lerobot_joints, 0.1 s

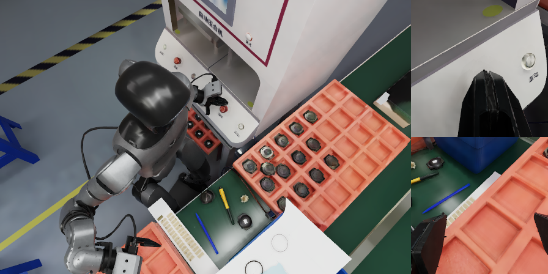R joints 20 -39 -71 -49 28 74 74, 170 -271 172, 74 35 -57, 42 -91 -2, 80. L joints 74 5 14 -44 -32 -5 9, 61 298 54, 72 50 -47, 56 -83 -3, 0. Camera 261 -167 890, -21 34 -92, 85 53 0
{"right_j1.pos": 19.8, "right_j2.pos": -39.3, "right_j3.pos": -70.9, "right_j4.pos": -48.8, "right_j5.pos": 28.1, "right_j6.pos": 73.7, "right_j7.pos": 73.5, "right_grip.pos": 100, "left_j1.pos": 73.8, "left_j2.pos": 5.5, "left_j3.pos": 13.6, "left_j4.pos": -44.1, "left_j5.pos": -31.8, "left_j6.pos": -5.2, "left_j7.pos": 8.7, "left_grip.pos": 0}

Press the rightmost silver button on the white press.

{"right_j1.pos": 19.8, "right_j2.pos": -39.3, "right_j3.pos": -70.9, "right_j4.pos": -48.8, "right_j5.pos": 28.1, "right_j6.pos": 73.7, "right_j7.pos": 73.5, "right_grip.pos": 100, "left_j1.pos": 66.2, "left_j2.pos": 9.6, "left_j3.pos": 8.5, "left_j4.pos": -49.1, "left_j5.pos": -26.3, "left_j6.pos": 6.4, "left_j7.pos": 16.4, "left_grip.pos": 0}
